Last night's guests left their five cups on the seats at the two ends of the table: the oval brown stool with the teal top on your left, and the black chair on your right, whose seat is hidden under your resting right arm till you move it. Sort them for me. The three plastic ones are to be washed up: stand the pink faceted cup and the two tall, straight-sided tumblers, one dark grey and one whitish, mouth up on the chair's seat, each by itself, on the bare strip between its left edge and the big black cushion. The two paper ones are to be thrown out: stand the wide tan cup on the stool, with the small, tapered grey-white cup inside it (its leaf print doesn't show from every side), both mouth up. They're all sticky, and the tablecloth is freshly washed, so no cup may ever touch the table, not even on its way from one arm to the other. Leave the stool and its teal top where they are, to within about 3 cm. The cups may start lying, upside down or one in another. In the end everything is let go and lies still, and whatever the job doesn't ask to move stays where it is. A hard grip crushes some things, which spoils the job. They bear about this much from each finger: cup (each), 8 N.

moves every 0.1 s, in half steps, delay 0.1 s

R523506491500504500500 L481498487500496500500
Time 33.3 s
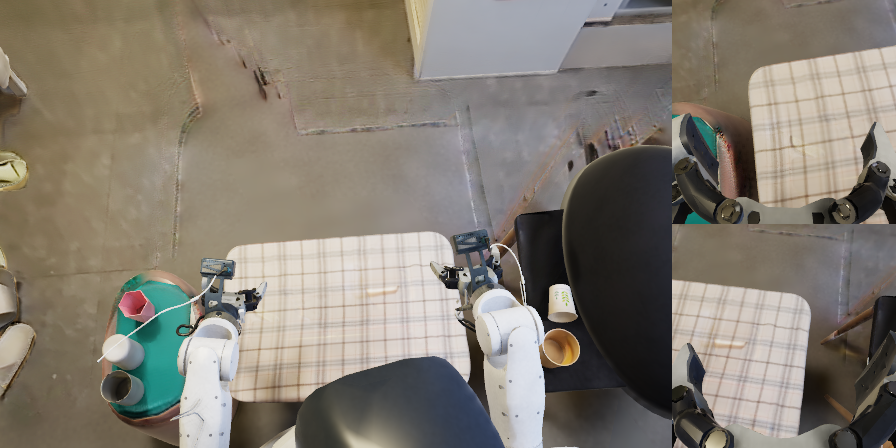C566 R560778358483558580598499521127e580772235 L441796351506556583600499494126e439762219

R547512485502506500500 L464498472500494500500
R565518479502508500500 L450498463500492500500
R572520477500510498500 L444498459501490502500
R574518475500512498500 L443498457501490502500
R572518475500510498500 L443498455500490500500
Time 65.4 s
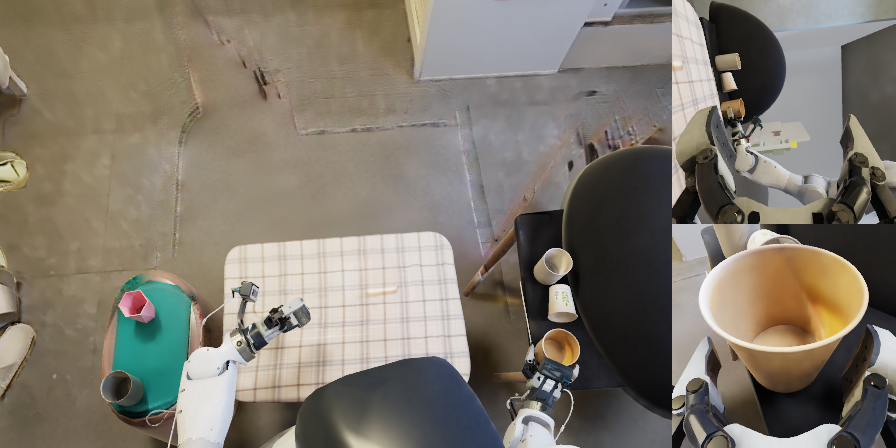C566 R633852323543518589590499457103e587771232 L481795336583488554492401490095e435763236

R507502514500500500495
R507500512500500498495
R504500507500500498495
R501500502500500500495
R500500500500500500495
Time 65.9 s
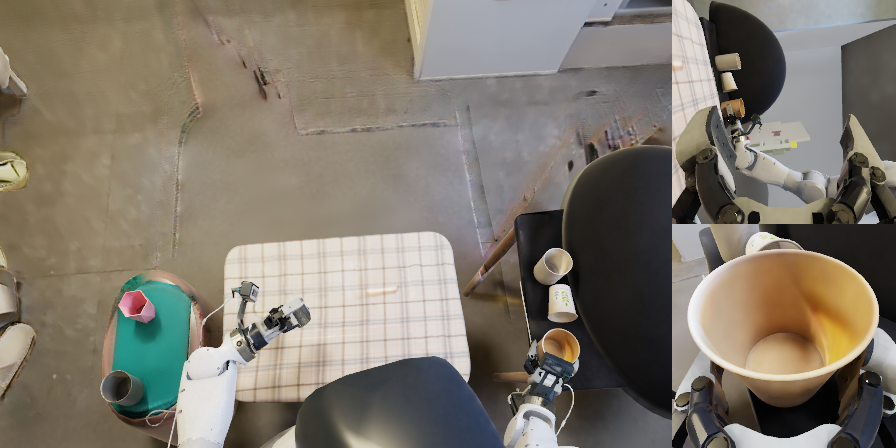C566 R634852325543518589590499457094e588771235 L481795336583488554492401490095e435763236

R500500500500500500495
R500500500500500500495
R500500500500500500495
R500500498500500500495
R500500498500500500495
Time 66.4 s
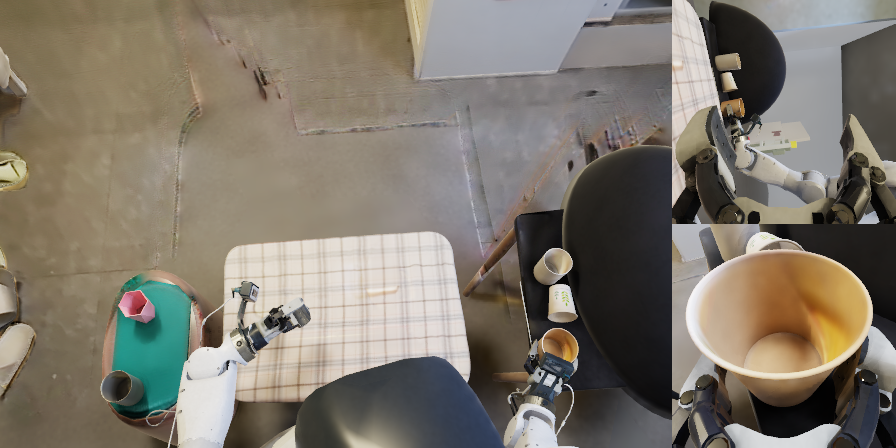C566 R634852325543518589590499457089e588771235 L481795336583488554492401490095e435763236

R500500500500500500508
hold
hold
R498472500 L503498497507502506500
R494446499 L506498493511506513500
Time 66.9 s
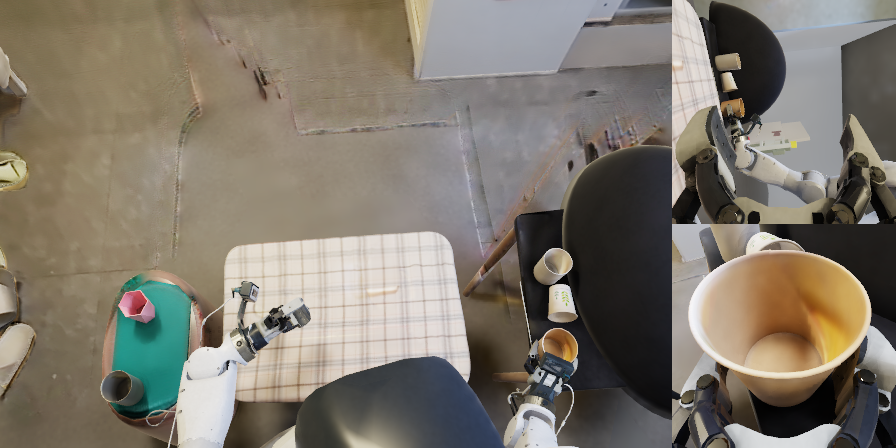C566 R634850326543518588590499457089e588770231 L481795336584488553493401489095e434763236

R471438491500488498500 L508496492515508516500
R448448485500480498500 L510492492515510514500
R441456481499478498500 L510492494515510514500
R460470488498484500500 L507494496512506511500
R459470490499484498500 L507494496510506511521
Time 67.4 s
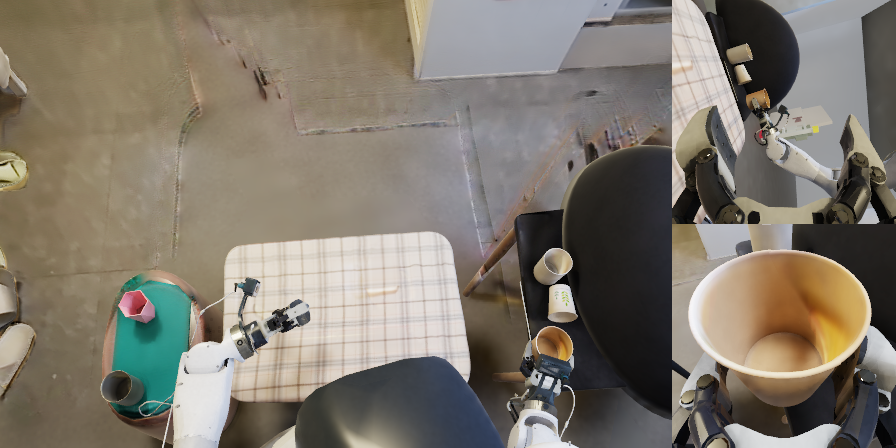C566 R624838323531518593595498469089e590765214 L483794334588494546505403477095e432762237

R445466488499478498500 L508496492513508514521
R434466484499476498500 L509494490515510514513
R454476486498484500500 L508494494512508509500
R454476486496482499500 L507494496512508511500
R444470486497476497500 L508496492513508516500
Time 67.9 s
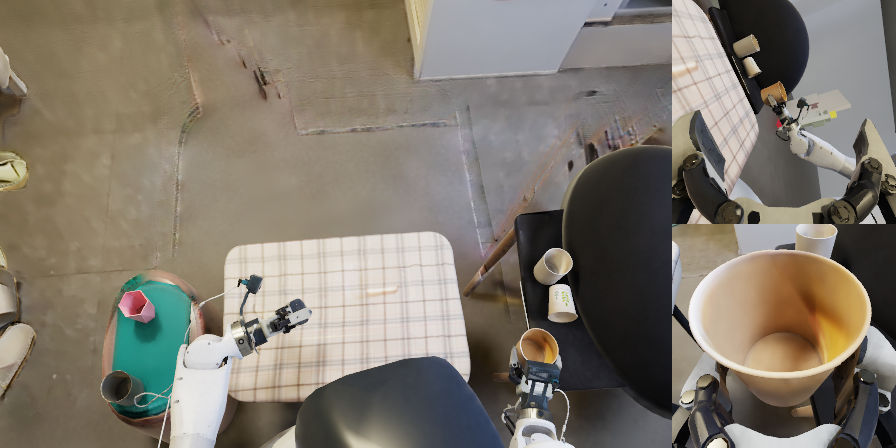C566 R611831320515520597599495486089e593759205 L485794332592499539514407466115e431762237

R434466484499474498500 L510492492517508515500
R454478486498484500500 L508494494512506509500
R453478488498484500500 L508498492510508511500
R441474487499478498500 L508496492513510514500
R432470485499474498500 L510494492515510516500
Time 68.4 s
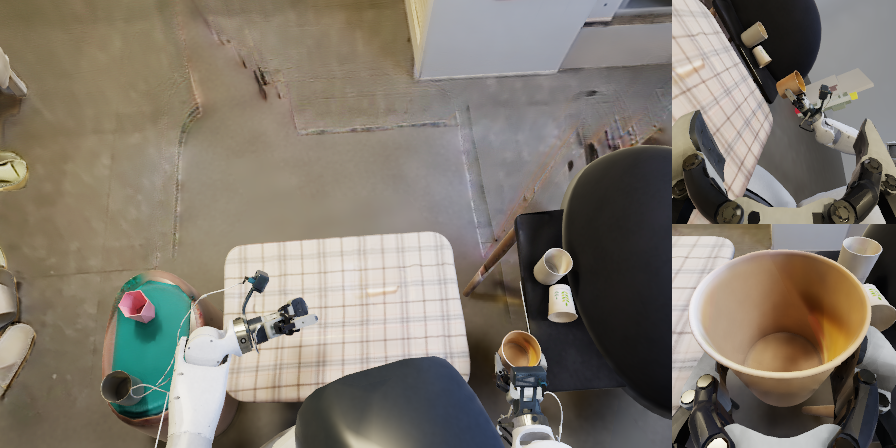C566 R597824316497521598600493505089e598753200 L487793330594506533521414454115e429761237

R455480489498482500500 L505494495512506511500
R454480493498482500500 L508492494512506509500
R440476491497478497500e511482488 L508496492513508514500
R428472490497474497500e513480489 L511494490517510516500
R458482494498484500500 L506496493510506509500
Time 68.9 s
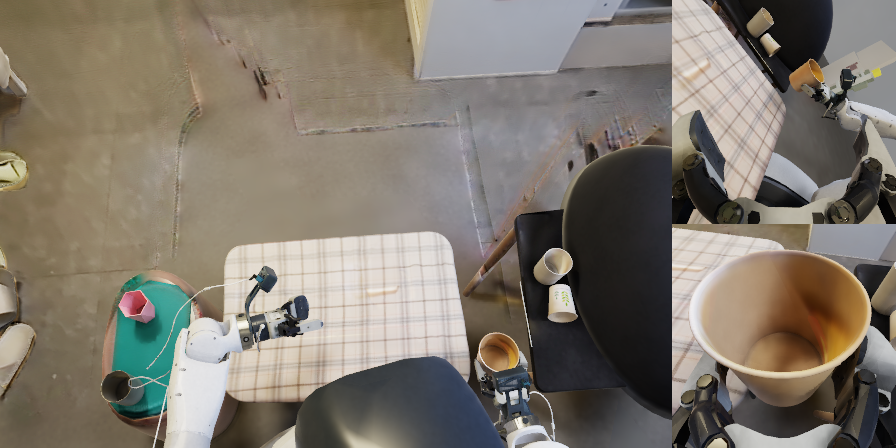C566 R582819313478524594597492525089e602748197 L488792329595515527529423442115e429761237

R457484498499484498500 L506494493510506509500
R439482495499478498500 L509498490513508514500
R427474496498474500500 L511494488517510516500
R428478499497472497500 L511494488517510516500
R426478500499472498500 L511492490517510516500e479492501
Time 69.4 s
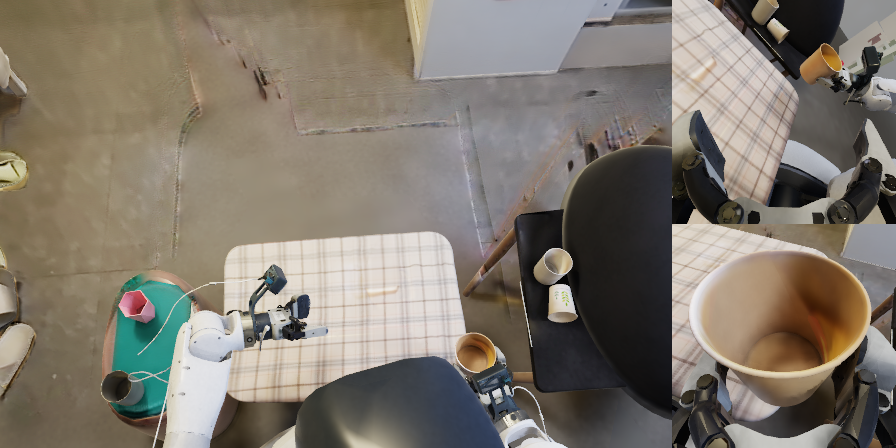C566 R567814312460527588590491544089e606745198 L490791327594524523533435432115e428761237

R427478503498474500500 L511494490517512516500e473492501
R428480507498474500500 L512496486517512516500
R428480509500472498500 L513492491517510516500
R427480511500472498500 L511492490517510516500
R427482513499474498500 L511494488517512516500e473490501
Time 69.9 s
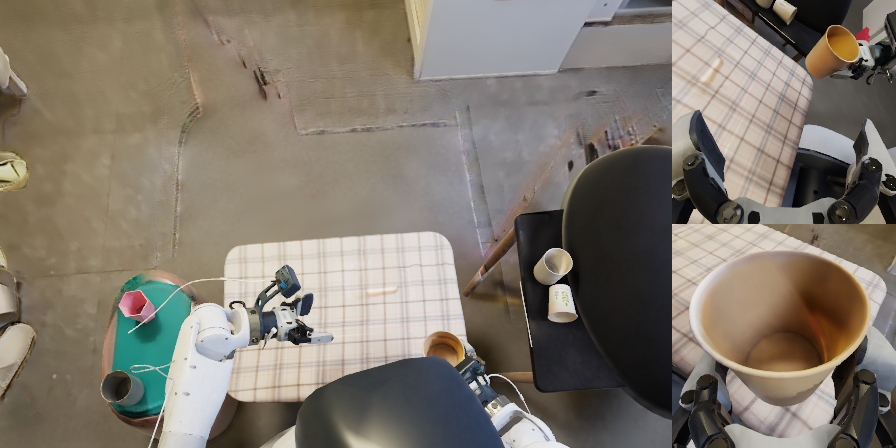C566 R549811312441530575576491564089e611747204 L493790325592535519535451420115e424760237

R426484517499474498500 L511494488517512516500e466486504
R428484517500474498500 L511496488517510516500
R427486519500474498500 L513492491515510516500
R427488519499474498500 L511492490515510516500e473488508
R429488521499474498500 L511494490517510516500e465482510
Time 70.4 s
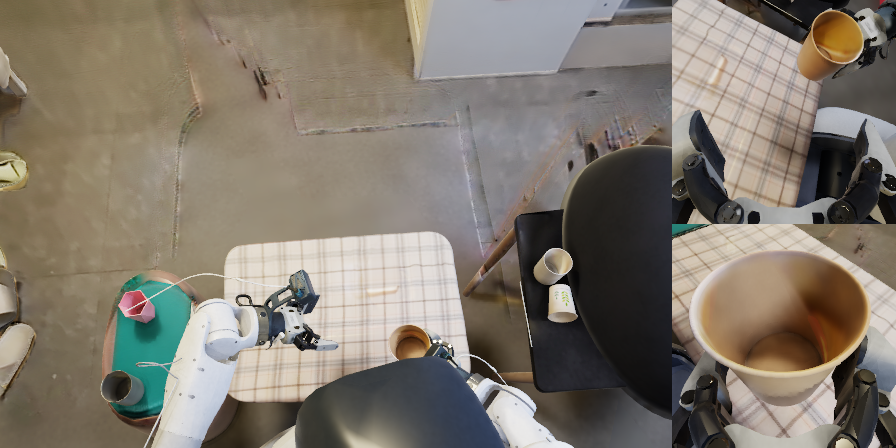C566 R530808314425534558558491581089e611753215 L495789322587546516533469411115e420758237

R429488521500474498500 L511496490517510516500
R429488521500474500500 L513494491517510516500
R436490519498476500500 L510492492515508514500e472484512
R459492517500486500500 L507494496510506509500e465480516
R466492514500488500500 L503500495508506510500
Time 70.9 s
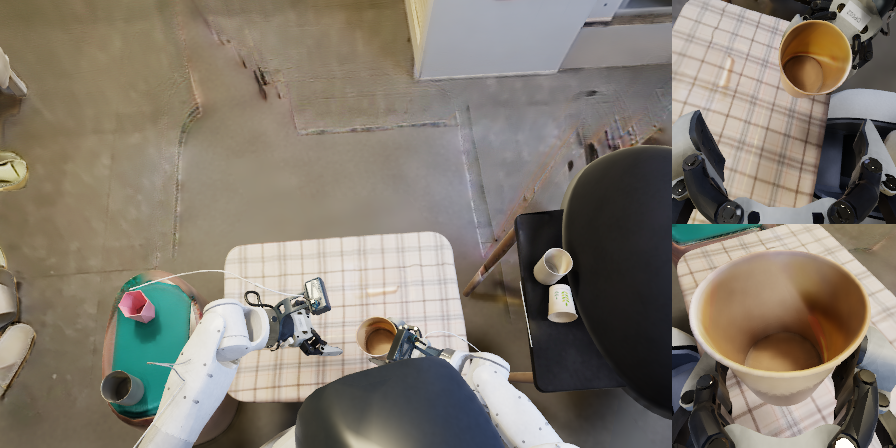C566 R515806318416536540540491591089e608761228 L497788320582555516529485405115e414755239

R463496507498488500500 L505498495506504510500
R466492512500490500500 L505496497506504508500
R473496510500490500500 L504498499507504506500e473480516
R479496509500492500500 L502498499505502505500e467476518
R482496508 L501500496505502505500
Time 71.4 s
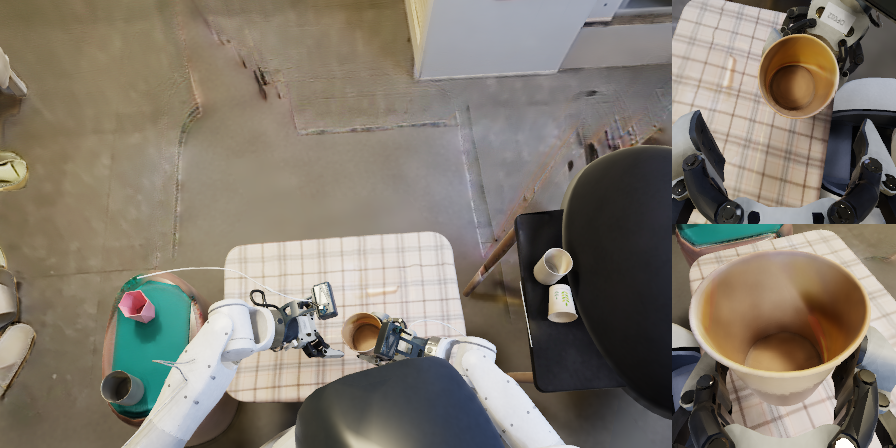C566 R508806319413537531531492595089e605764235 L498788319579559516526492404115e409752242

R482496506500496500500 L505498497503502503500
R484498504500494500500e504500526 L502500499503502503500
R486498505500494500500e506498526 L502500500e482484514
R488500505 L502498500503502503500e479482517
R491498504
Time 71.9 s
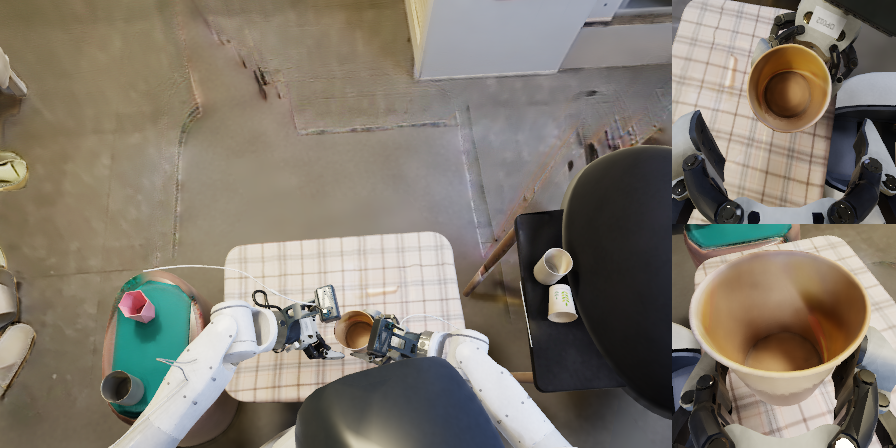C566 R504806320411537528527492596089e605764239 L498788319578561516524495403115e406749243

R495498503
Re506498510
Re506498510
hold
hold
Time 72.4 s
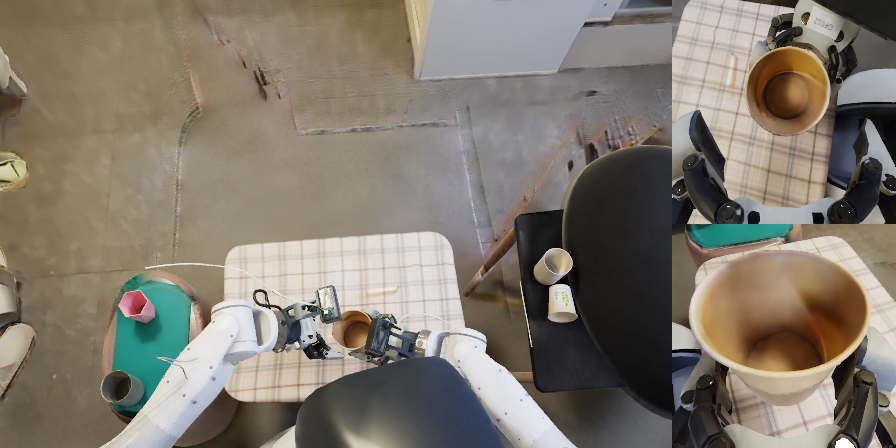C566 R504806320411537527527493596089e605764241 L498788319578561517524496403115e406749245

hold
L516514502
L530524503498500500500
L525520500
L520516503497500497500
L519518505e504498517
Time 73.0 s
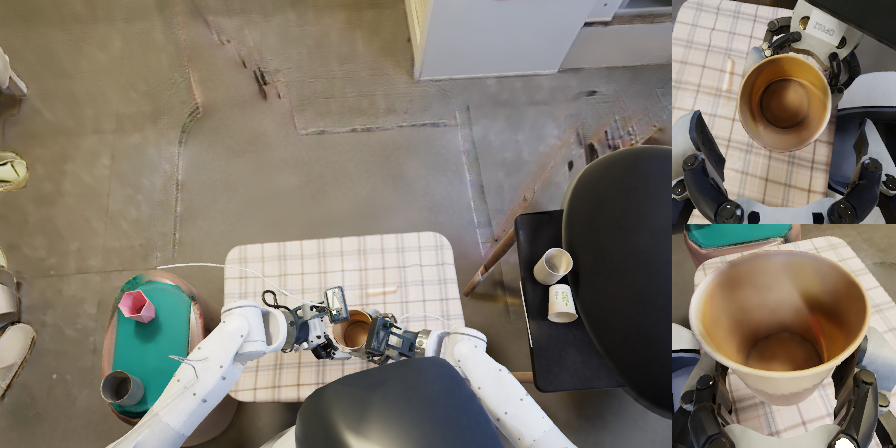C566 R504805320411537528527492596089e605764241 L503791320578561516524495403115e408750246

L520518501e501496521
L512518501
L508512500
L510508502498500500495
L512508503498500500495
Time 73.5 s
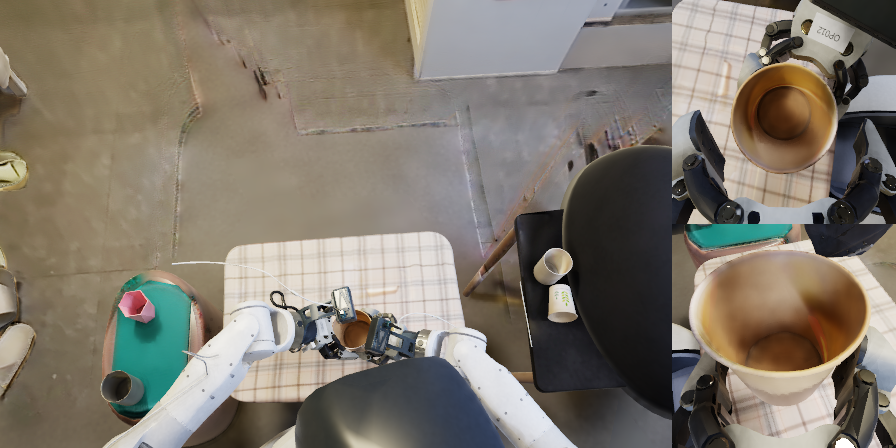C566 R504805320411537528527492596089e605764241 L506794320578560515524494403114e410750249

L514510503500500500495
L512510501500500500495e501496513
L508506500498500500495e495494513
L502506500500500500495
L500504502500500500495
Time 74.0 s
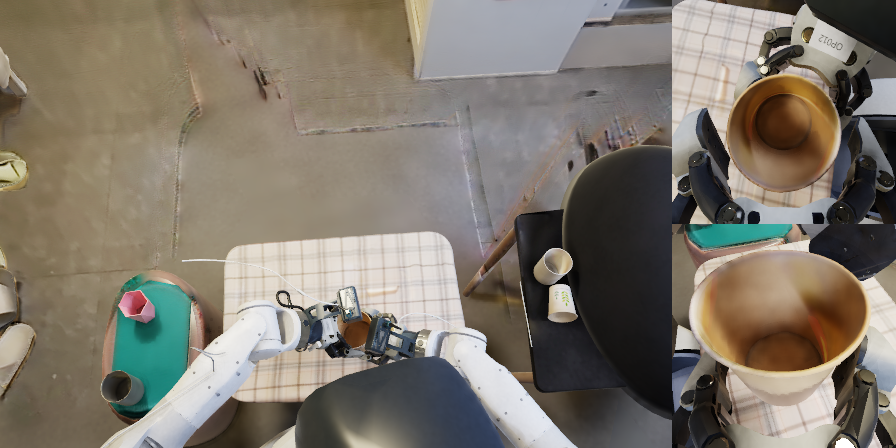C566 R504805320411537528527492596089e605764241 L509796321579560516524494403106e410751251

L498504500498500500495
L499502498498500500495
L499502498500500502495
L500502498500500502495
L500500500500500500495
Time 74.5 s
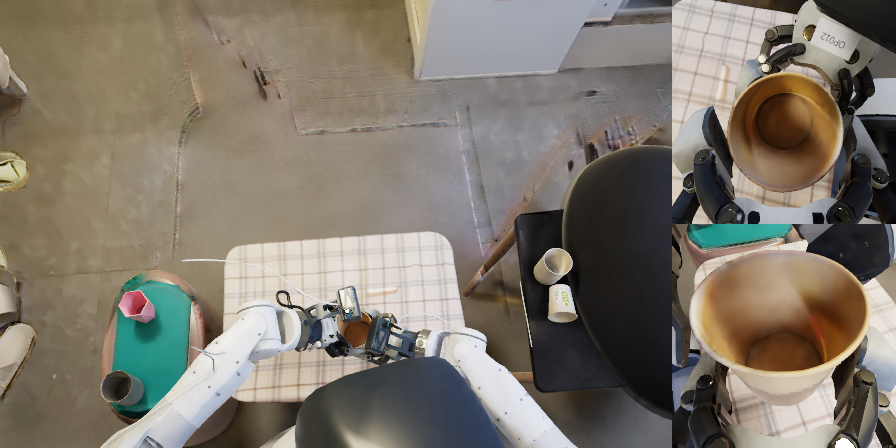C566 R504805320411537528527492596089e605764241 L509796320578560515524494403097e410750251

L500500500500500500495
hold
hold
hold
R500500500500498500520
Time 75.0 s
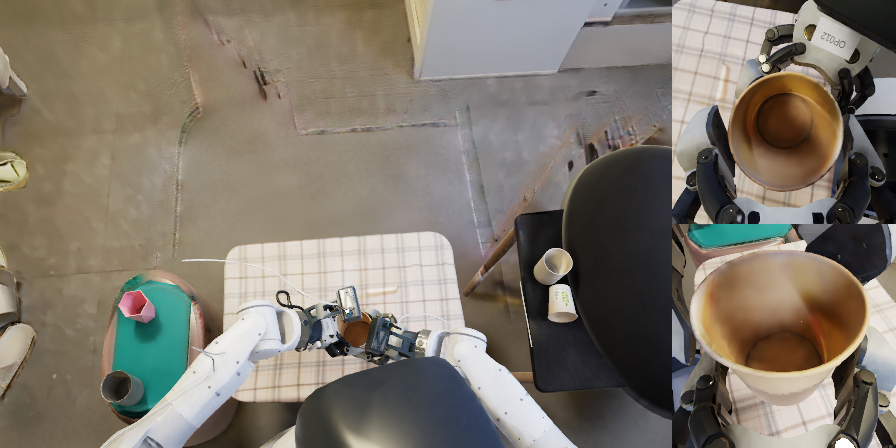C566 R504806320411537528527492596089e605764241 L509796321578560515524494403094e410750251

R500500500500498500520
R500500500500500500513
hold
hold
hold
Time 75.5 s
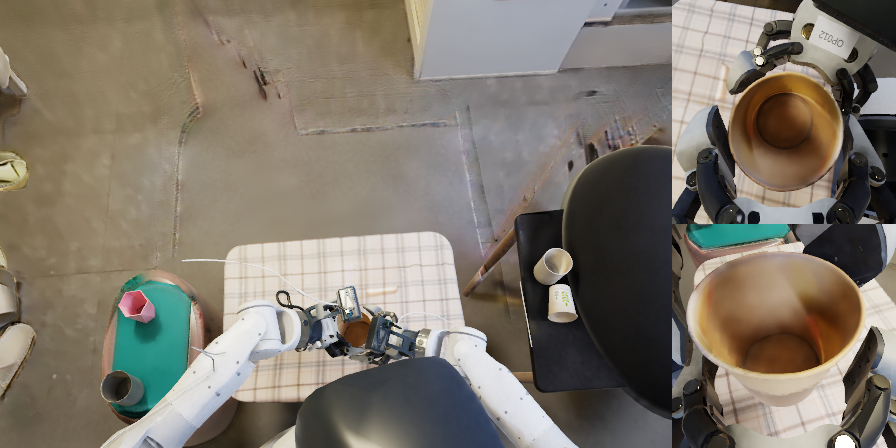C566 R504805320411537527527492596108e606763240 L509796320578560515524494403094e409750250

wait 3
R516494494 L475502500500496500500
R533486490 L450504502500490502500
R547478487 L431508503499486504500
R548472487 L429504503497486503500
R549472485 L427506503497484503500
R545466486e551458494 L425506504499484504500
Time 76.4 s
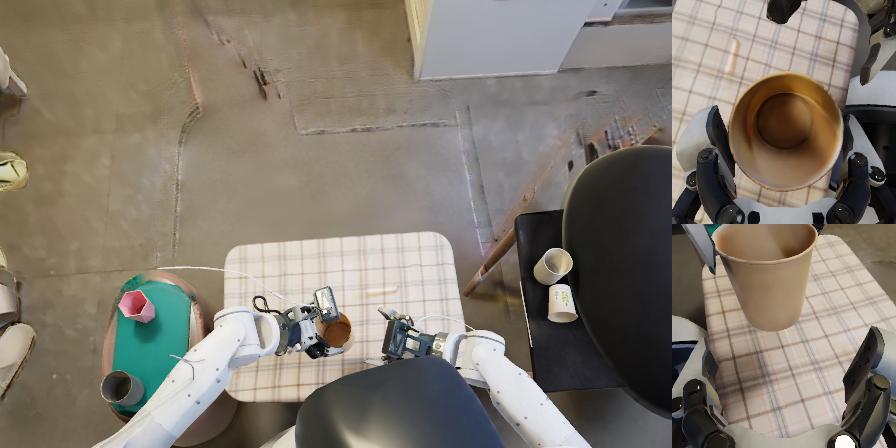C566 R514800317411537527527493596108e614758238 L493797321575563523534493406094e402746244

R542460488e552452498 L425506502499486504500
R540458489 L425506504499486504500
R524474494 L454504501500490502500
R509492498 L454504501499490504500
L440504502499488504500
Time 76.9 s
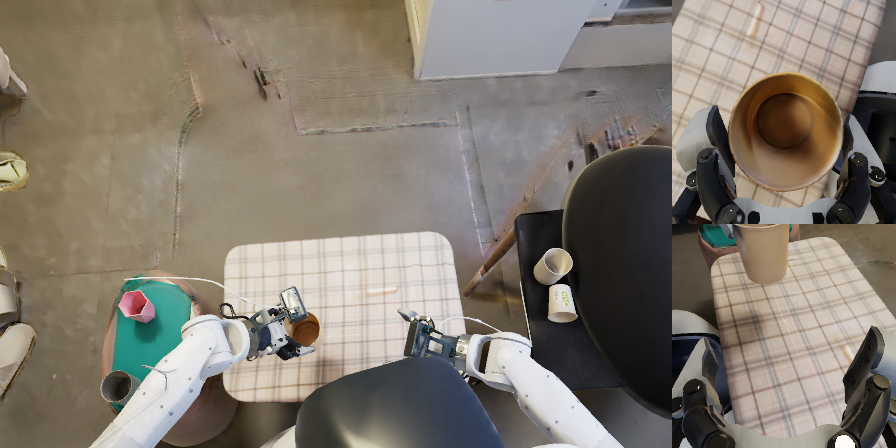C566 R521793314411537527526493596108e622750236 L479798321570565529543493410094e395739237

L422508505499484504500
L452506501498490501500
L452508501498492501500
Re506494508 L437510503499488504500
Re508492508 L421514503499484506500
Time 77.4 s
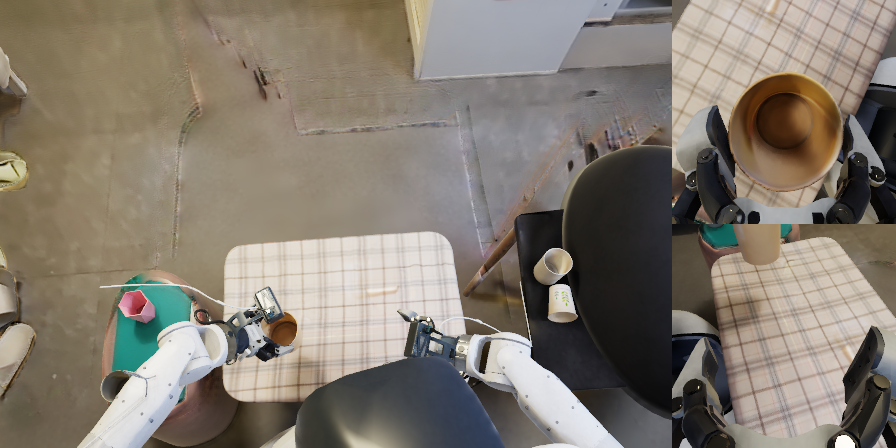C566 R522793315411537528527493596108e623750236 L464800322565567536552494415094e390734233

L452508501500490502500
L452512501499490504500
L437514503497488503500
L421516503497486505500
L450510502499490504500e498492485
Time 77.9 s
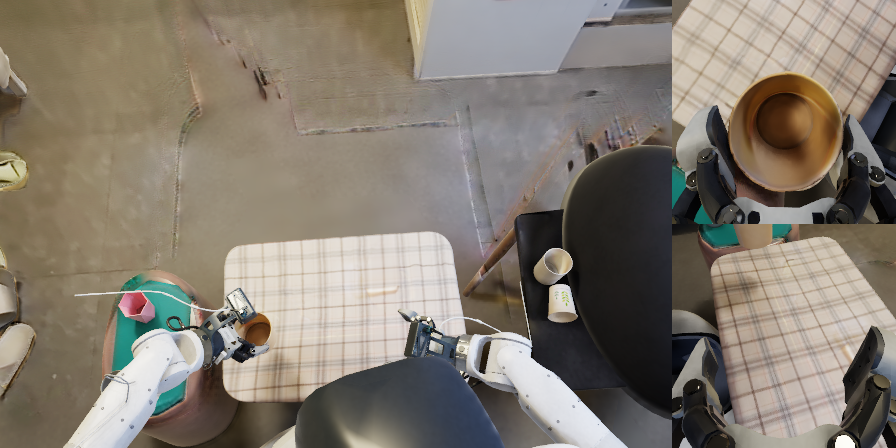C566 R521793315411537527526493596108e623749237 L449803322560569541561494421094e387728229

L452512501500490502500e499496485
L440516502500488502500
L424522500497486505500
L452514501497492503500
L452514501500490502500
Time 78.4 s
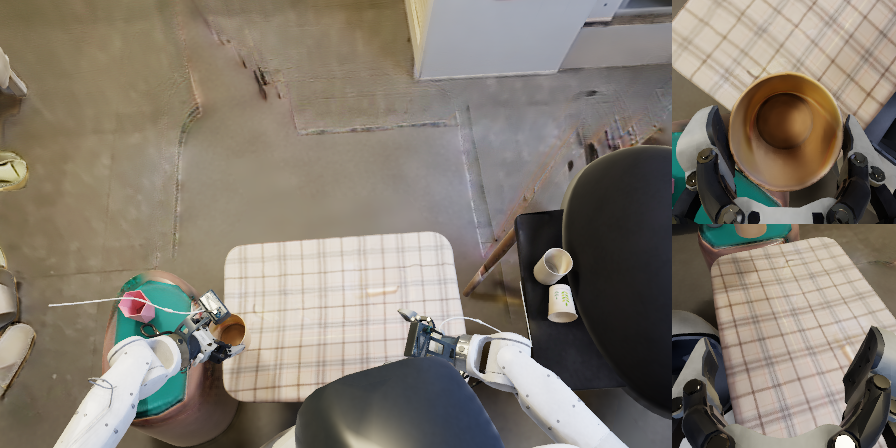C566 R521793315411537527527493596108e623749237 L436806322554571545568495427094e386725226

L440518502500488502500
L423526502497486505500
L452514502499492504500
L454516501500492502500
L440522500500488502500
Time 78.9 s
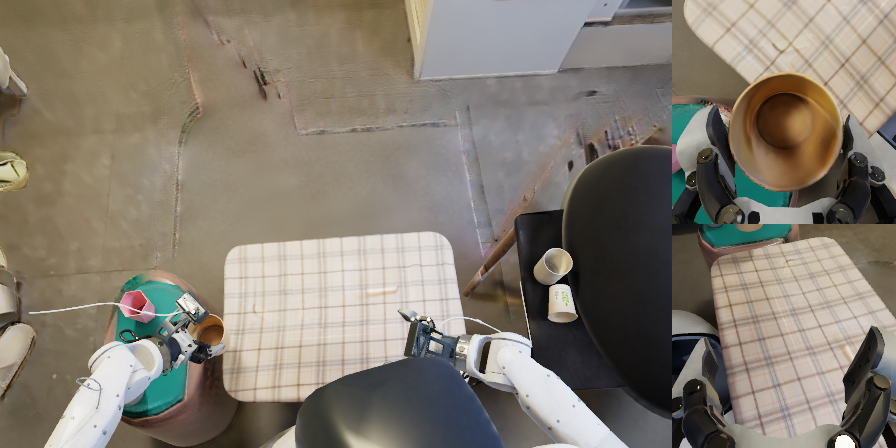C566 R521793315411537527527493596108e623749237 L423810323548572550574496433094e385724226

L426528498497486503500
L457516498497492503500
L457516500499492504500
L442522502500488502500
L425528502499486504500
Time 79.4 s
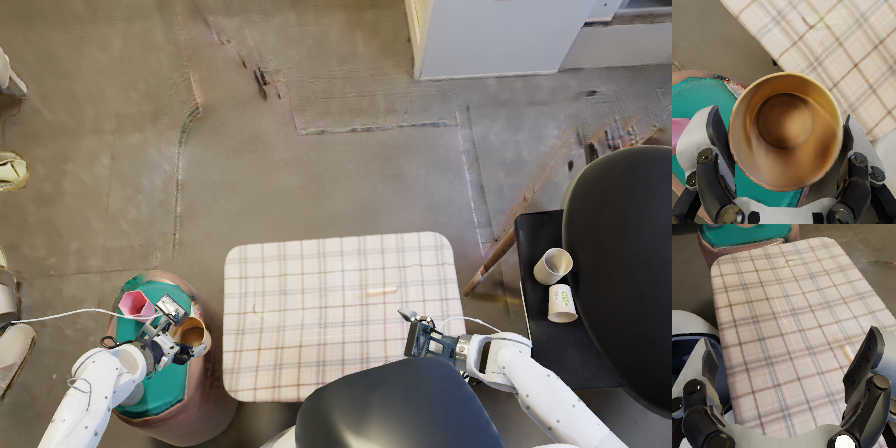C566 R521793315411537527527493596108e623749237 L409816323541574553581498441094e385724226

L456516502500492502500
L458516502500492502500
L446520503500490502500
L436524501497488503500
L459516500498492501500
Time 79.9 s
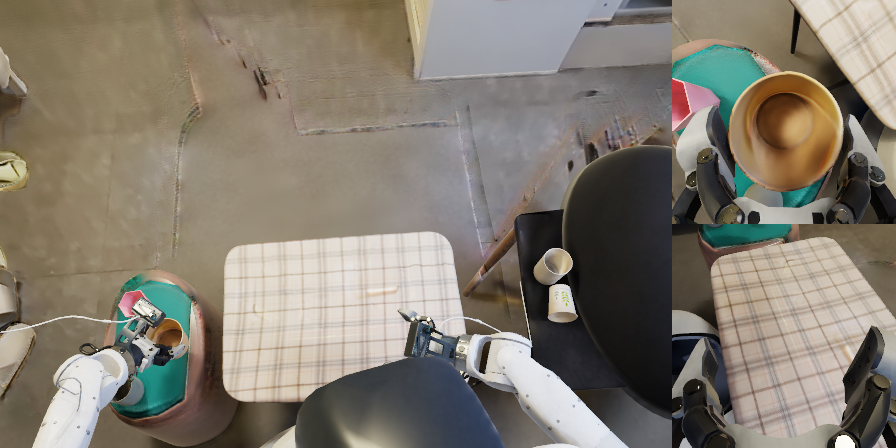C566 R521793315411537527527493596108e623749237 L395821323534576556586500449094e386727226

L467514502500492500500e510516502
L468514502500494500500e510518502
L468510502500494500500
L472506503500494500500
L479506501
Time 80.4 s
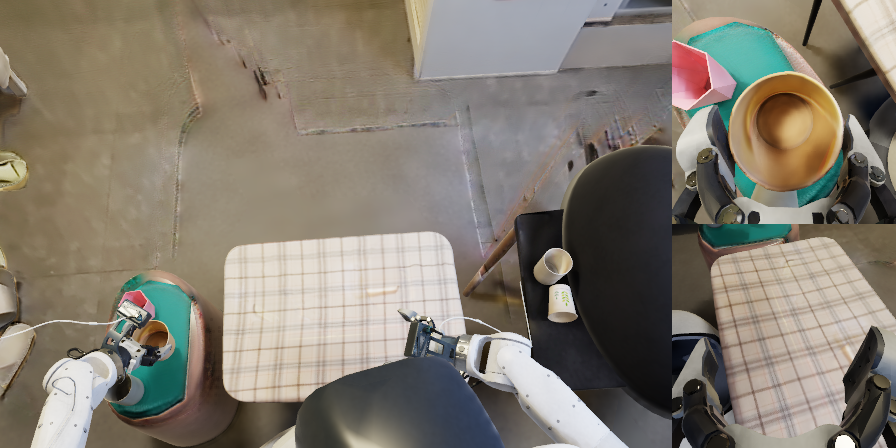C566 R521793315411537527527493596108e623749237 L387824324530577557589500454094e388730228

L484506500500496502500
L485504501
L487506501
L485506502500498500500
L487506501
